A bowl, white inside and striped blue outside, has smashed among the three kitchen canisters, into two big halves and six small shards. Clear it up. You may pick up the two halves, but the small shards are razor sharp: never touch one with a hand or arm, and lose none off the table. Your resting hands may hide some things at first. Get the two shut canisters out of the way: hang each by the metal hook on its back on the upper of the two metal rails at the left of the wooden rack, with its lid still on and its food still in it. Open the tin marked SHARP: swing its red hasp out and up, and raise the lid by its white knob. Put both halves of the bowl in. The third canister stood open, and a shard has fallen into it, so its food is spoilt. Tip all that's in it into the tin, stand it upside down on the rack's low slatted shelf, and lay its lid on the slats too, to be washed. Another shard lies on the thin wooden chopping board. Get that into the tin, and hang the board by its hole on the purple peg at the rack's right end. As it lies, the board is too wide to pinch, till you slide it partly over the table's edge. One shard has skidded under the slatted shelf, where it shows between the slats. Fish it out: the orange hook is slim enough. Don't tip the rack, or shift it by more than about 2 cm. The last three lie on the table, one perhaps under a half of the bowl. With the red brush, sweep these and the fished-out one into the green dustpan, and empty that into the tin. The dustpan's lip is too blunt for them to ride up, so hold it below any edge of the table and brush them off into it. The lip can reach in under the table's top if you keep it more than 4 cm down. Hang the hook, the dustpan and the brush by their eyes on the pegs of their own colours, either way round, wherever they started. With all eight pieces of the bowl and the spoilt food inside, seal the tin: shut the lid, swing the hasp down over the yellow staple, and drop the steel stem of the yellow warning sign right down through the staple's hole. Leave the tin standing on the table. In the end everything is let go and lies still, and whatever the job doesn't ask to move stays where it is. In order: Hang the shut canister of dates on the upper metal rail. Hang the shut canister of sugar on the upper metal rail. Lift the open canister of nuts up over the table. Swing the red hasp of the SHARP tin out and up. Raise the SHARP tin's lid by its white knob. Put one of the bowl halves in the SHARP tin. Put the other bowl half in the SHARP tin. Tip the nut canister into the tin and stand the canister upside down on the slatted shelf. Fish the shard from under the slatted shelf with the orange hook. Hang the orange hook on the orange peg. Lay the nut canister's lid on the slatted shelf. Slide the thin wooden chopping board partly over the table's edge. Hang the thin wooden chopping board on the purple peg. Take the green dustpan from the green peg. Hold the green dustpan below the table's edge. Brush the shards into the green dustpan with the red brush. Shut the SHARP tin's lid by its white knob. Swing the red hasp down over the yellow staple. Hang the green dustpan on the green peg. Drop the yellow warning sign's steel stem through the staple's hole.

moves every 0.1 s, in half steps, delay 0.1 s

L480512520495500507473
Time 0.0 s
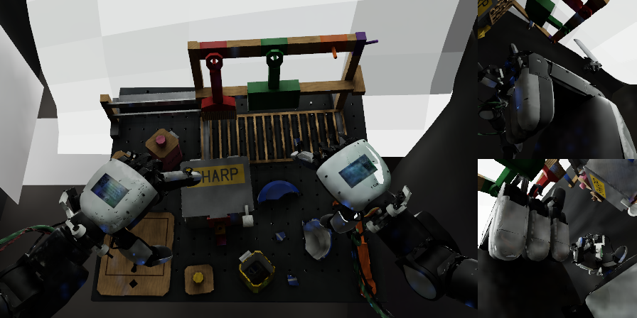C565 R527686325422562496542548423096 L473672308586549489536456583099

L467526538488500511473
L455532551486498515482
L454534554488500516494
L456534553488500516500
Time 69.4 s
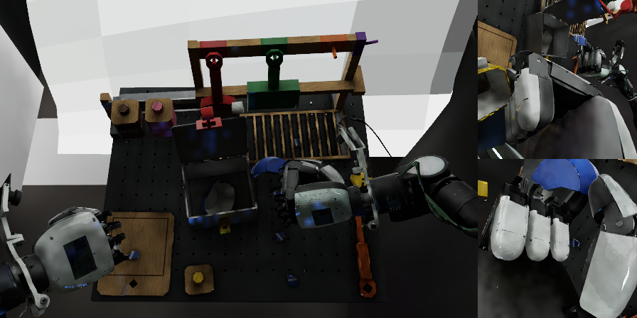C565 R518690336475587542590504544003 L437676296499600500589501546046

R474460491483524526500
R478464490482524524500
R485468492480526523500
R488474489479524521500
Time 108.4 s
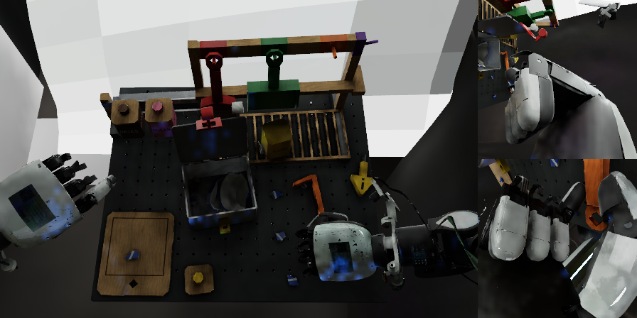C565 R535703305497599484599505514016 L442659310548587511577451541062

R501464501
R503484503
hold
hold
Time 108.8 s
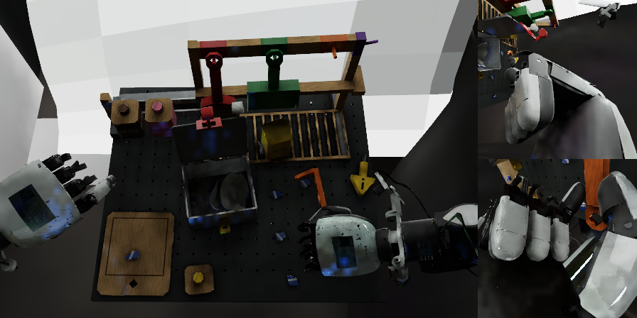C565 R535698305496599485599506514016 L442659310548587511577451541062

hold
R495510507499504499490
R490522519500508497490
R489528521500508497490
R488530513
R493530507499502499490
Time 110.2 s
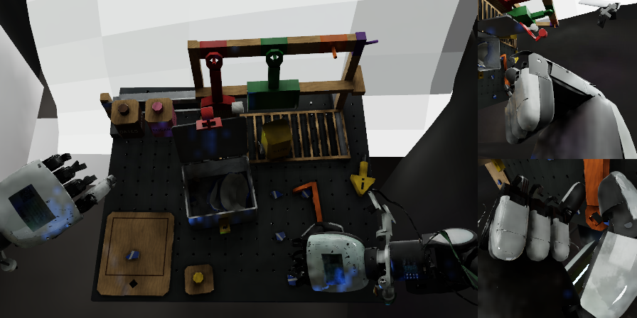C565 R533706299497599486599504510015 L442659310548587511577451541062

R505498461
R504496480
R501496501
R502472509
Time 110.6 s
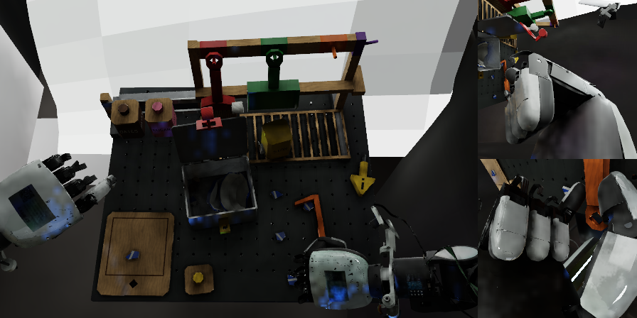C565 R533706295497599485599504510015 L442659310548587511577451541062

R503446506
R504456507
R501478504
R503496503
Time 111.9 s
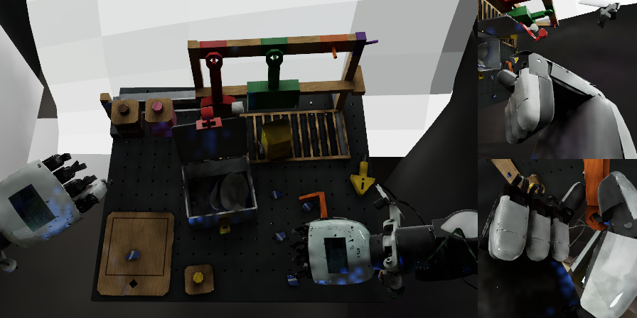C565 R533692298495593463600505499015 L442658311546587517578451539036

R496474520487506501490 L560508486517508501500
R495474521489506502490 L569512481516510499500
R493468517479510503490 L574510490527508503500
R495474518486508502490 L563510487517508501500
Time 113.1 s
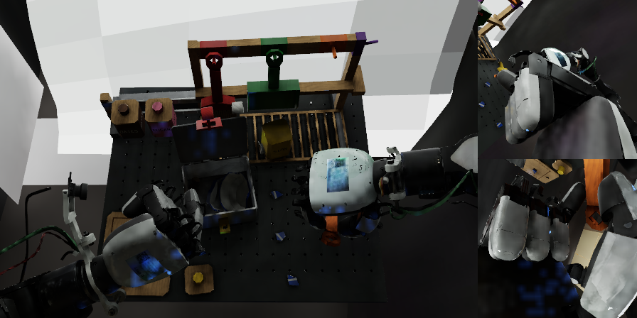C565 R532676304482566427597501477015 L476660309541572556587450501036

R493474519483508502490 L564512488515508502500
R492472518481508503490 L570514486515510502500
R493466517473510503490 L576508489528508504500
R493472517480508502490 L564508488520508501500
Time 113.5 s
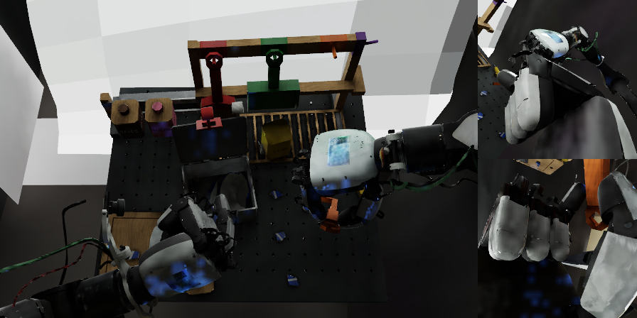C565 R531670307476552418595497470015 L487661308540563567589455490036

R493472519482508500490 L569512487517510501500
R493468517474510501490 L573506491525508504500
R493474517483508502490 L563508492518508502500
R493472517480508502490 L569510490518508502500
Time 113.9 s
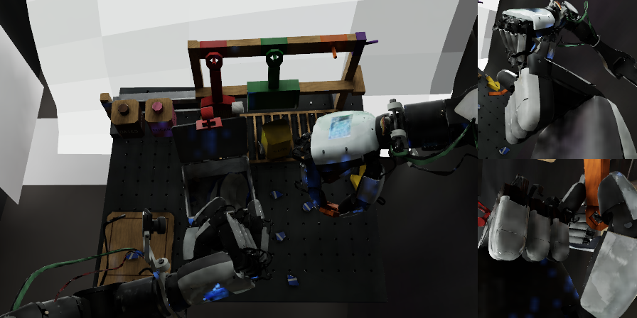C565 R530665310470540413593493464015 L499663306542554573589460479036

R493466517472510501490 L574506493528508504500
R493474517480508502490 L563508492520508504500
R493474517483508502490 L563508489518508502500
R495472512479510500490 L563504492524506503500
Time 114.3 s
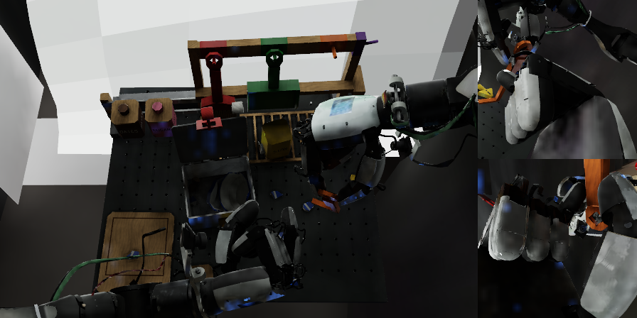C565 R529659312464524410591487460015 L510664305542541581590468469036

R495474515480510502490 L561504494521506503500
R495484510490504501490 L542506492510506502500
R497494505 L533504495508506500500
L531500496513504502500
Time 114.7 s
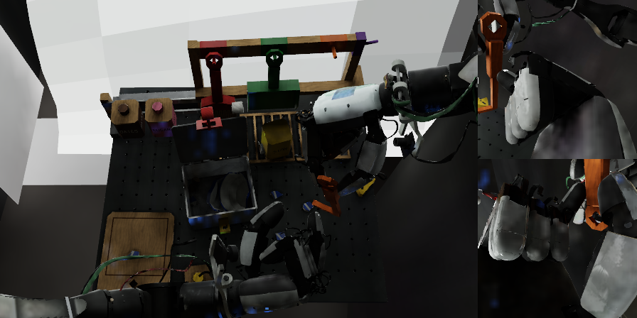C565 R529656313460516410589484458015 L518665304544533583589474463036

L530500497513502502500
L529500493508504500500
L524502494506504500500
L521500497507502502500
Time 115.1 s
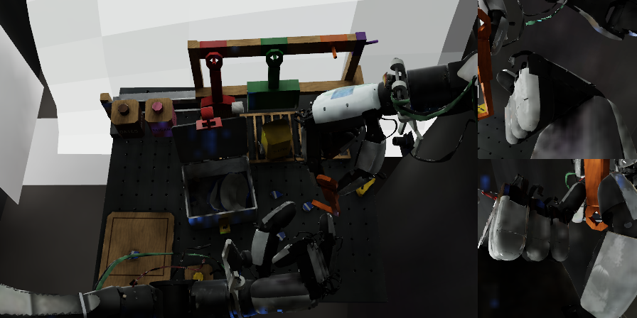C565 R529656313460516410589484458015 L522665304545528585589477460036

L520500498507502502500
L519500497506502500500
L517500498506502500500
L511500498
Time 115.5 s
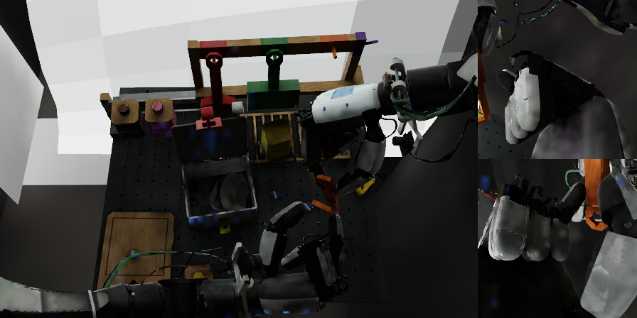C565 R528656314460516410589484458015 L525665304545525586589480459036

L506498497
L503498497
L504498499
L504498499
L503498497
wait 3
L509500513
L516502524499502499500
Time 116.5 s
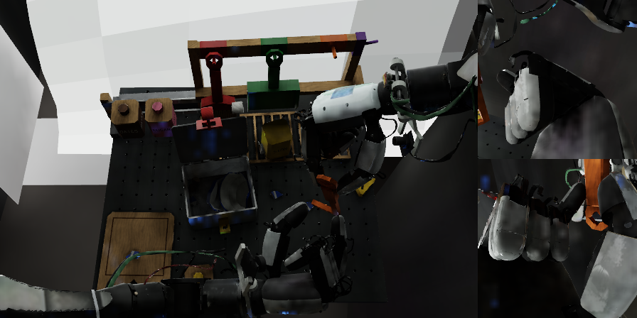C565 R528656314460516410589484458015 L526665304546524585589481458036

L517502528
L513502523
L513502518501502499500
L512502513
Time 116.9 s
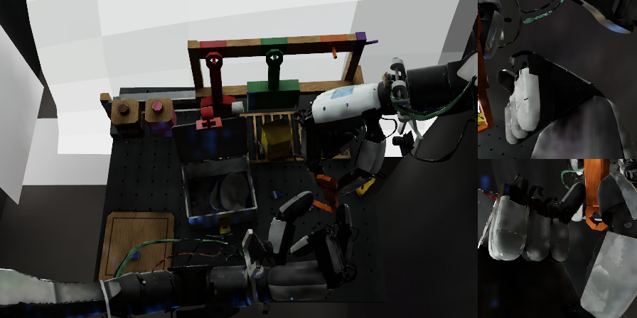C565 R528656314460516410589484458015 L529666309546525585588480458036

L511502512
L509502513
L509502513
L507500510
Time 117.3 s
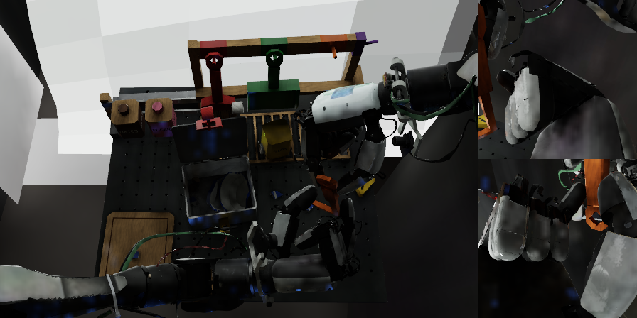C565 R528656314460516410589484458015 L530667312547525585588480457036

L505500503
L503498500
L503498500
hold
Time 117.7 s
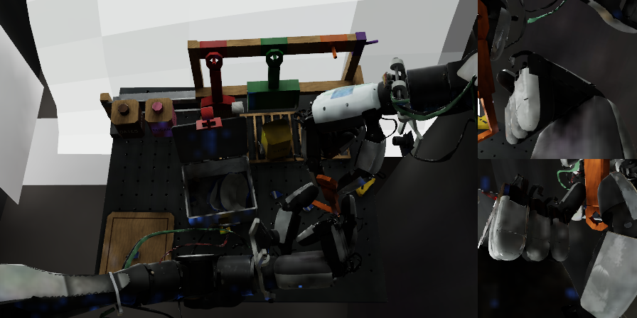C565 R528656314460516410589484458015 L531667312547525585588480457036

L503500500500500500465
L501500499500500500465
L501500499499502499480
L501500499499502499487
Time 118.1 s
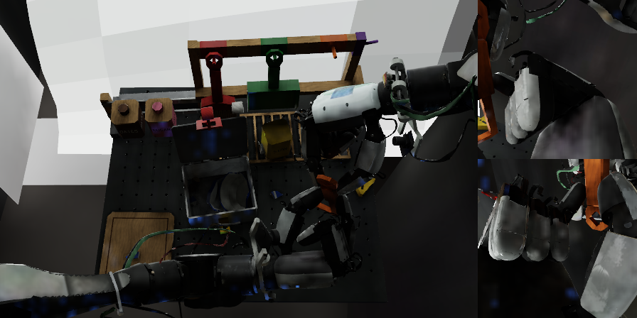C565 R528656313460516410589484458015 L531667312547524585588480457017

L500500500500500500487
L500500500500500500487
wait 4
R500500500500500500525
R500500500500500500525
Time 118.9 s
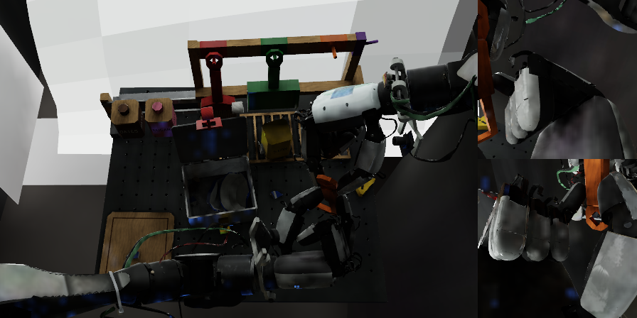C565 R528656314460516410589484458016 L531667312547524585588480457017

R500500500500500500519
R500500500500500500512
R500500500500500500508
R500500500500500500506
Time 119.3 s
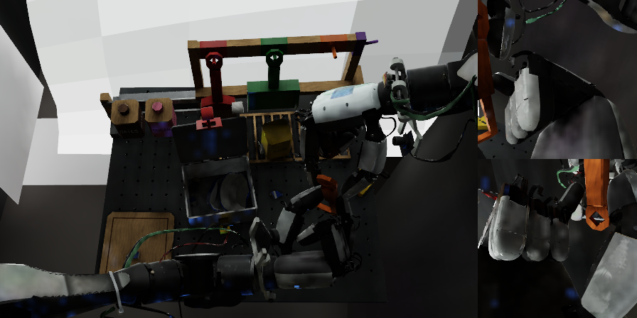C565 R528656314460516410589484458029 L531667312547524585588480457017

R500500500500500500505
R500500500500500500505
R500500500500500500505
R513496526
R524490554
R520490552
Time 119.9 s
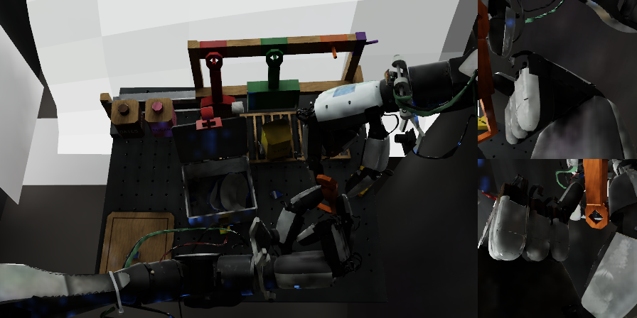C565 R531655317461516409590484459030 L531667312547524585588480457017

R534494520496504498500 L488498511500498500490
R557498492493502495500 L475496523500496500490
R556498488495502494500 L473494524
R550502487496504496500 L465494545499488501490
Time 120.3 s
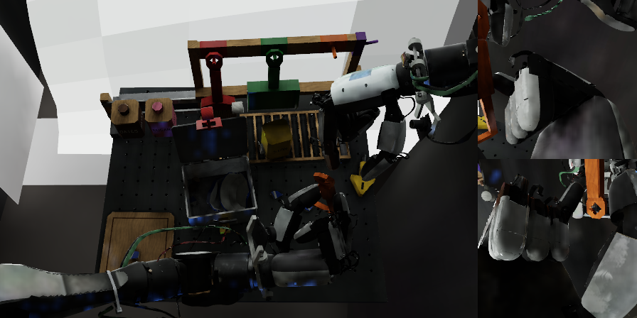C565 R538654319460514409589480458030 L528667314546525585588479458017

R539502484 L461494562497484503490
R534502481497502497500 L459494569497482503490
R544508468493504495500 L467498575497480503490
R555512456492504494500 L479504578494478503490
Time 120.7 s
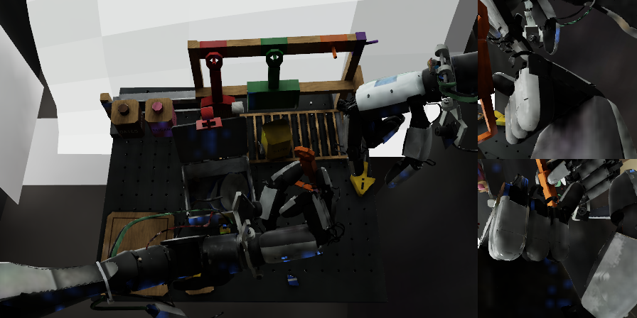C565 R545655316459513410587477457030 L522666326537528589592479468017

R562514452492504494500 L489504574494478503490
R559524452493506493500 L506508570491478502490
R554534452491506492500 L519510569490478504490
R548538455491506492500 L525510564489480502490
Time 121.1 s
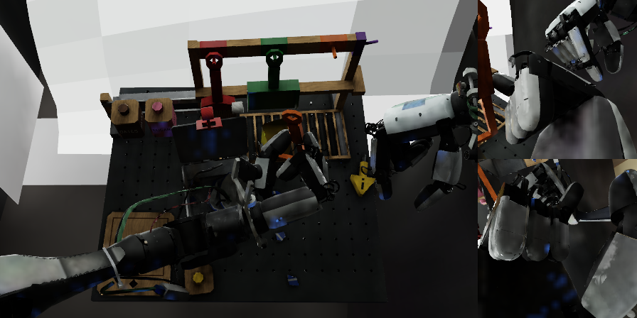C565 R556659307457510410585471456030 L520668341521535591597480485017

R548540455489506491500 L531512556487482504490
R548538452489506491500 L538514552484482503490
R547536453491506490500 L541514549484482503490
R545532452491506490500 L546516539484486503490
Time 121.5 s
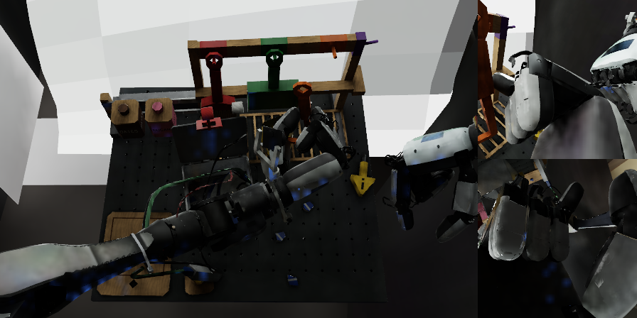C565 R564666298455506411582463456030 L526670352508544590598481500017

R541524456491506490500 L546512531484490503490
R535518461492506491500 L543508524487492504490
R527514468495504494500 L536504519489492502490
R523512474496504496500 L528504513491494502490
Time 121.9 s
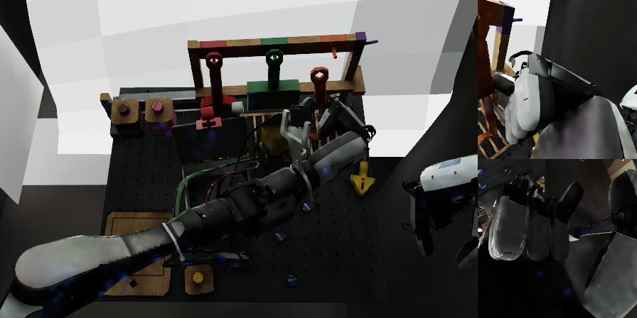C565 R571670291452505412578456456030 L532673358500553585598484509017

R518508478496504496500 L524504508493496501490
R515506484496502496500 L521504505494498500490
R514504485 L520500504496498501490
R509504486497502497500 L517500504496498501490
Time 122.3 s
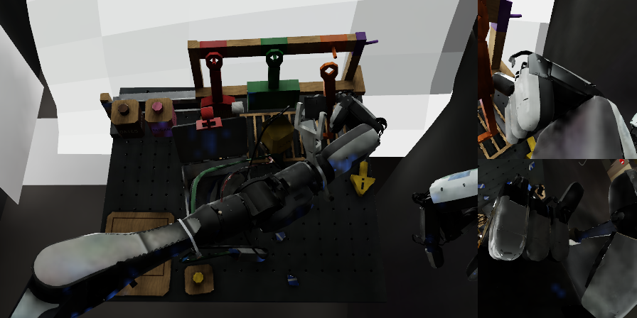C565 R574672288451504413576453455030 L536674359498556583598486512017

R509504486 L517498504
R512504487499502496500 L515500505496498501490
R511502488 L512500505
R506502492 L508498500
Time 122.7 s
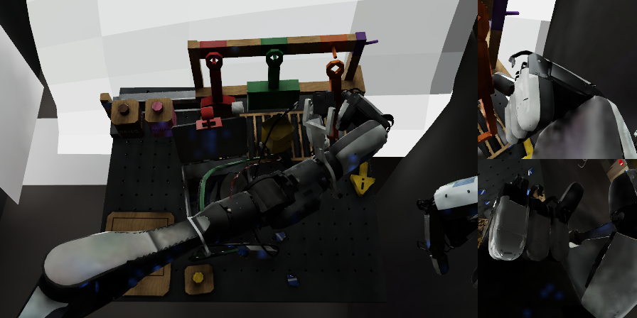C565 R576672286451504413575451455031 L538674360496559581598487514017

L504498499
hold
hold
hold
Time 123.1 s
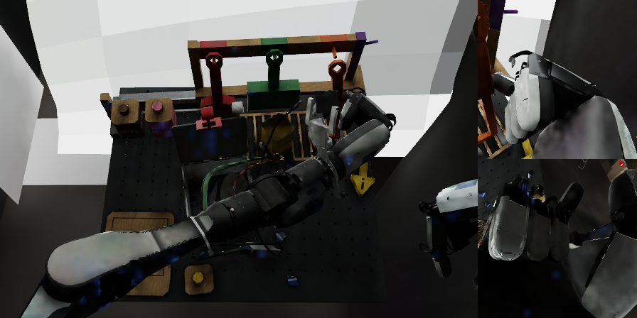C565 R576672285450504413575451455031 L539674360496559581598487514017

L502498511497496497490
L502498523495492494490
L503498527497494497490
L500500524
L499502520
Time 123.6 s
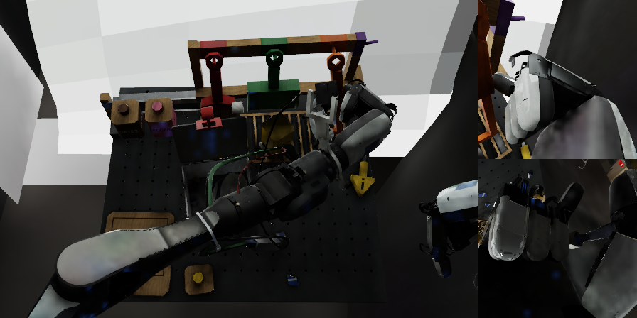C565 R576672285450504413575451455031 L539674364495561579597484518017

L499502517
L499504514
L499506514
L499506514
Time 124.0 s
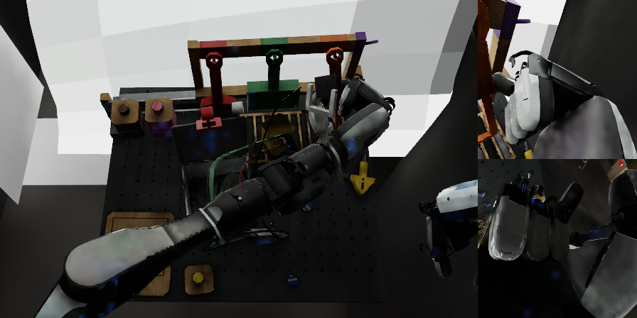C565 R576672285450504413575451455031 L539675367495561579597485518017

L499506511
L500504506
L499504501
hold
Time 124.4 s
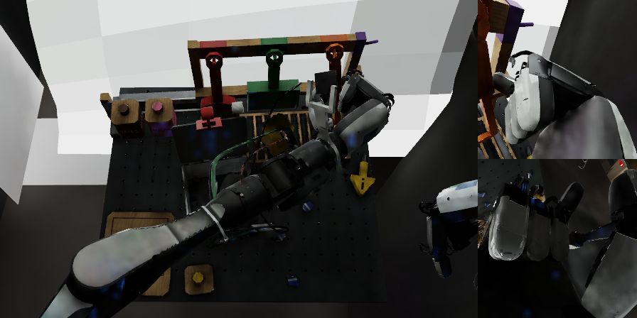C565 R576672285450504413575451455031 L539675369495560580597485518017

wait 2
R500500500500500500496 L500502500499500499517
L500502500500500500517
L499502501500500500513
L497502500500500500507
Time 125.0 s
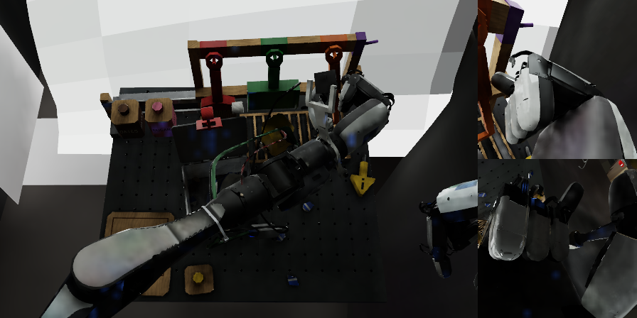C565 R576672285450504413575451455031 L539675369495560580597484518021

L499502499500500500505
L499504499500500500505
L497504500
L497504500
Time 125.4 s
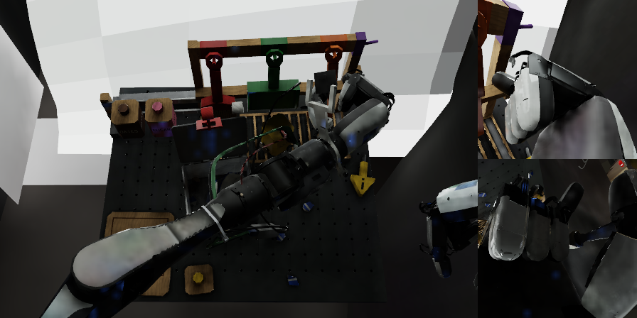C565 R576672285450504413575451455031 L539675369495560580597484518023

L495478486
L493454471
L497462476
L480490469492502491500
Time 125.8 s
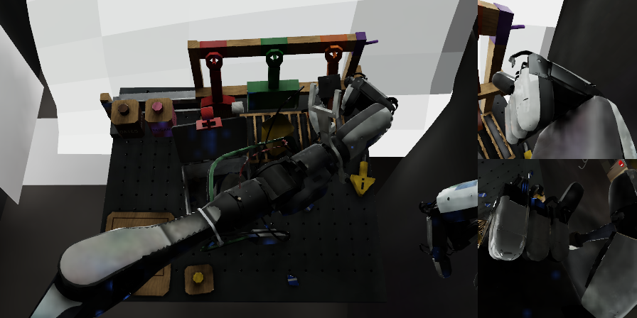C565 R576672285450504413575451455031 L540669364496559580597484517023

L463522455489502488500
L453542448487502488500
R479512516508498500500 L448542447488502489500
R457524530517496501500 L443534449489504488500
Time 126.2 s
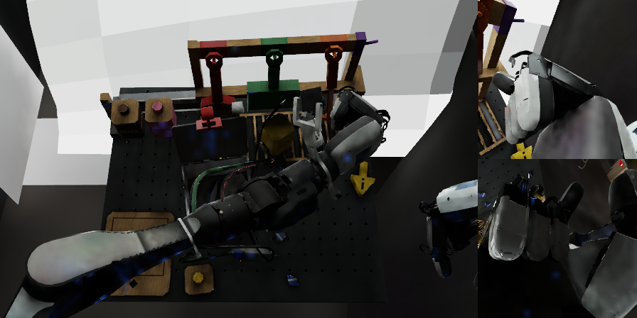C565 R575673286450506413575452454031 L534674355502565576596478516023

R444530537521494500500 L442528450489504485500
R455520524513494499500 L455520471493502493500
R452520521513494499500 L452512470493502495500
R445526528518494500500 L443508460491504492500
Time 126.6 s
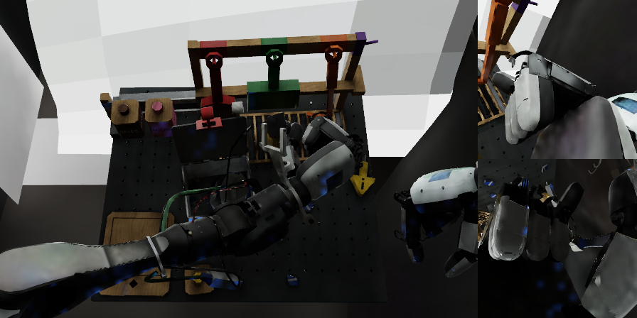C565 R567678292453517413576457451031 L525679347509569571595472515023

R437528532521494500500 L435502454491506490500
R454518520513494502500 L448506474493502495500
R454516517513494502500 L441496483494502500500
R445520522517494501500 L433488479493506498500
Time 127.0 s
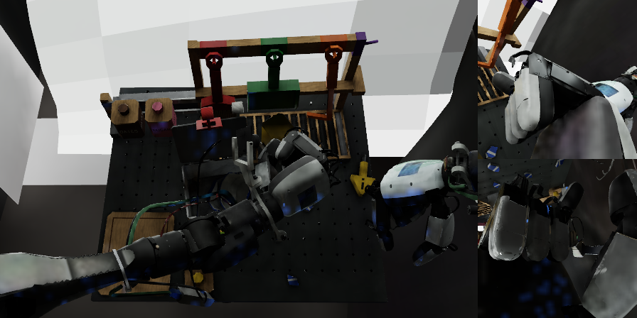C565 R558682297456527415578464448031 L516679340516573566593467514023

R435524526520494501500 L421480477494508500500
R450516516511496501500 L433486491
R447516513513496499500 L432490493497500503500
R437520519518494500500 L431492486493504501500
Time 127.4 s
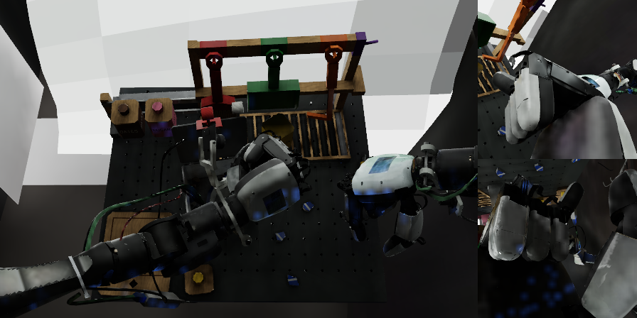C565 R548686302458537417579470446031 L505676337520576562593466511024

R428522521523494501500 L425490482494506503500
R449514508513496502500 L441490494
R447512504511496501500 L444494497498500504500
R437516511518496500500 L443502487491504502500
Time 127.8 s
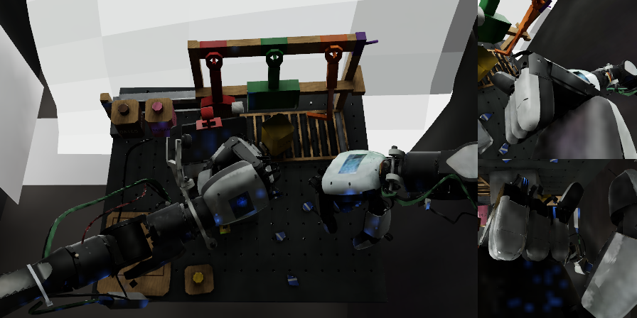C565 R537689305459547422580477445031 L495675334522579557594467509024

R425518516523496501500 L433502485491506505500
R445510501511496501500 L446500497497502505500
R444510497511496501500 L448504501497502505500
R435512502518496500500 L447514494488506505500
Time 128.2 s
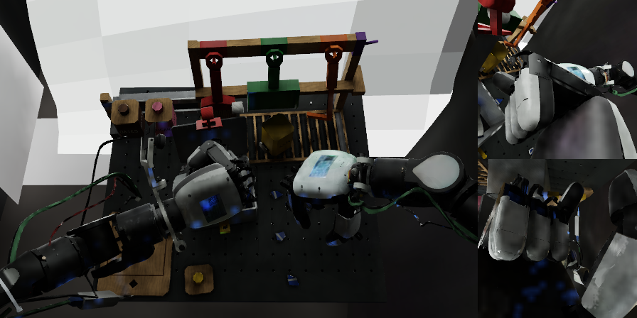C565 R527691307461557428581484444031 L487676331524583551595468507024

R423514504521498500500 L437520495490506509500
R442508495511496501500 L449510506497500508500
R441506488511496501500 L449518506492502509500
R433508491520498498500 L448532501484506509500
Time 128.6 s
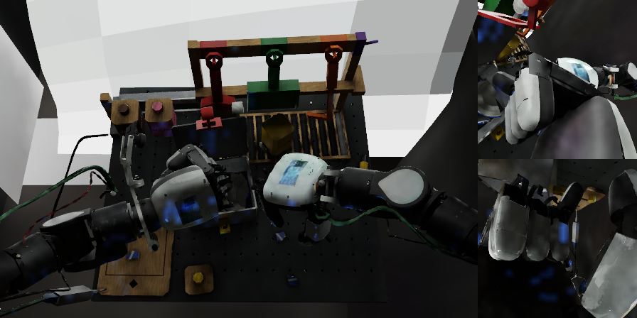C565 R515693308462565435582490443030 L478679330523587543596473505024

R421510490524500497500 L439538504484506512500
R443506484514496501500 L451522509492502509500
R442504477514496498500 L452528506489502512500
R435506475519502497500 L451540499479506513500
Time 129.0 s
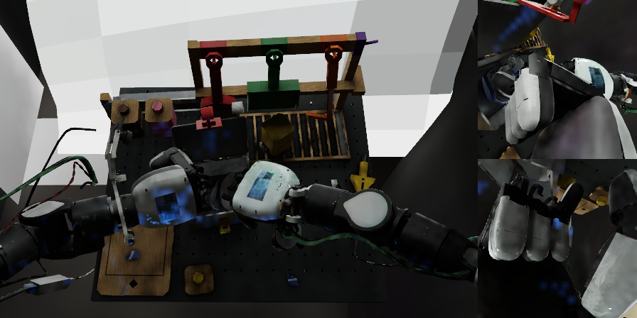C565 R504694307463574444581497442030 L470686329519593532598479504024

R435506478522502494500 L448542501481506515500
R427506458519498494500 L443546502482504516500
R428506452519500491500 L446550497476504516500
R441504458517500492500 L456544496481504515500
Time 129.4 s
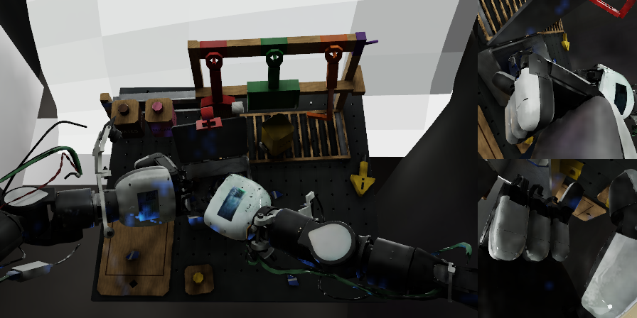C565 R494696304467586460580502440030 L459695328510598515599490503024

R444506456515500492500 L458538498484504515500
R454508461516500488500 L459536493479504513500
R458508465512502489500 L462534494482502513500
R465506470507500493500 L472524498490500509500
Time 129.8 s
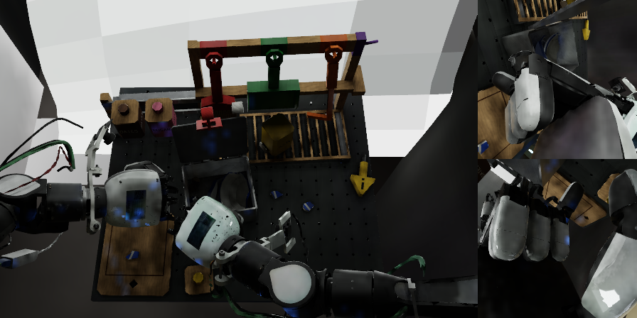C565 R486697298473592470579503438030 L451702327501600502600499502024

R469508474507500493500 L489512499496500504500
R474508477509500492500 L497504500
R476508479506500492500
R476506479503498495500
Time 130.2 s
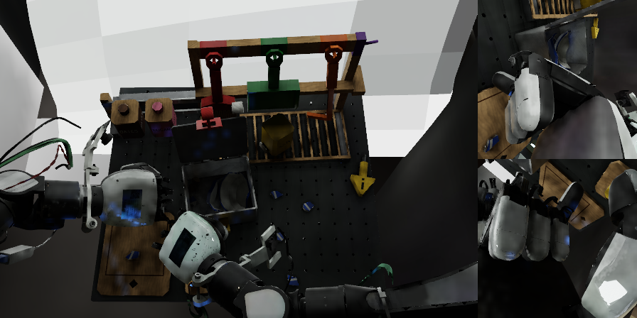C565 R482698295479595476578502437030 L450703327499600500600501502024

R478506482504498496500
R482506486506500495500
R482506486505500493500
R481504488503500495500
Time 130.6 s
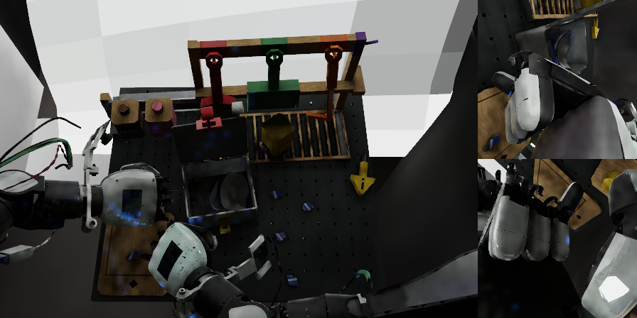C565 R479699292483596480578501438030 L450703327499600500600501502024

R486504491
R492502497
hold
hold
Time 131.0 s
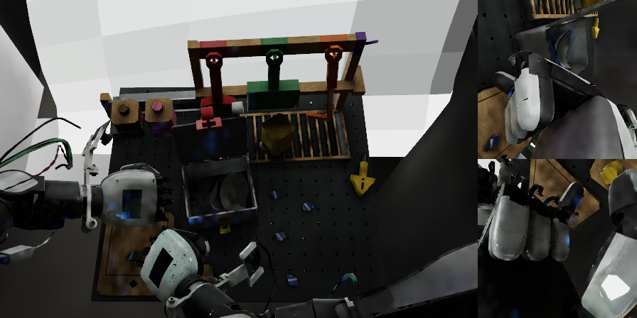C565 R477699291484597480578500438030 L450703327499600500600501502024

hold
R499516501
R500526500
R501530499
R500524500
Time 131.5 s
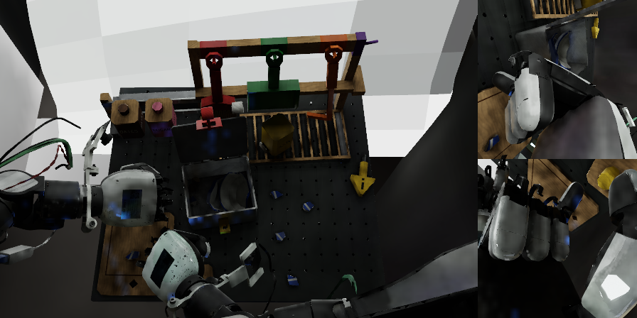C565 R478703291484597480578500437030 L450703327499600500600501502024

R499520501
R497518500
R499516499
R499516499
